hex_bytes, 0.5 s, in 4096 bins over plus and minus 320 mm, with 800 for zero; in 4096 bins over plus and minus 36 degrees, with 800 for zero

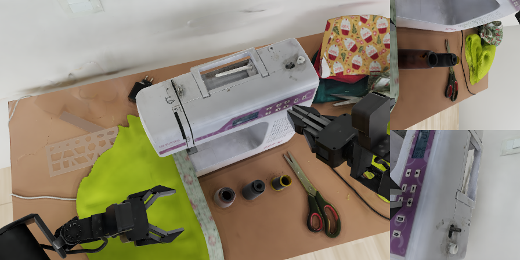R 202 545 210, -54 50 68, 79 0 62, 8. L -42 658 31, 87 45 21, 24 -1 -97, 74. Camera 808, 0 95 31, 100 0 0

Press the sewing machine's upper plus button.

75181468880A8047FC5888008008008008008004D8
